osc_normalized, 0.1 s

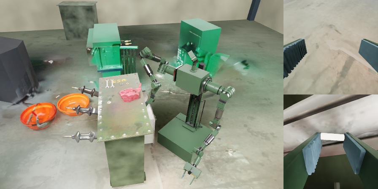R 488 -251 -78, 22 -36 -91, 83 55 -2, 34. L 641 407 -550, 75 1 -66, -2 -100 -4, 86. Base. Head -43 36. Camera 1686 805 1218, -59 -55 -59, -68 73 0

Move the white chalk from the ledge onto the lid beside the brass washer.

[-0.009, 0.012, 0.036, 0.000, 0.000, 0.000, 1.00, 0.000, 0.000, 0.000, 0.000, 0.000, 0.000, -1.00, 0.000, 0.000, 0.000, 0.000, 0.000]
